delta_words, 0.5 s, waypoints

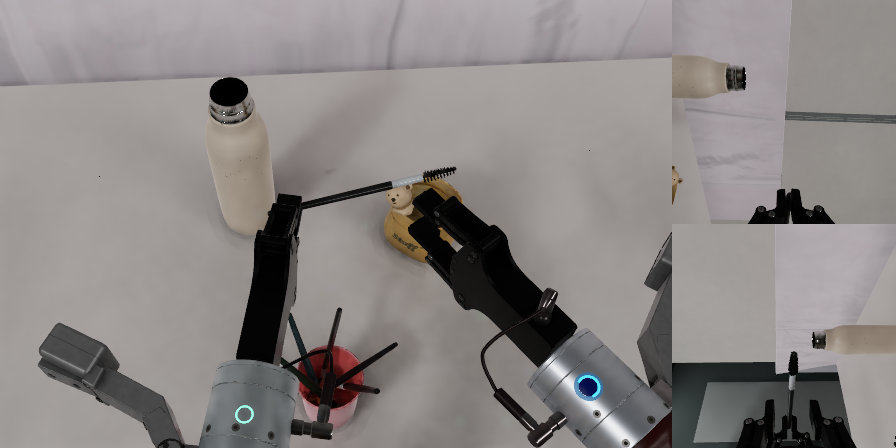R 69 498 320, -62 0 79, 0 100 0, 31. L -35 499 332, 13 0 99, 0 -100 0, 4. Camera 782, 0 85 53, 100 0 0

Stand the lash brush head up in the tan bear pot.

R left 24 away 26 cw 2 close 14 L up 1 tipaway 0 close 4
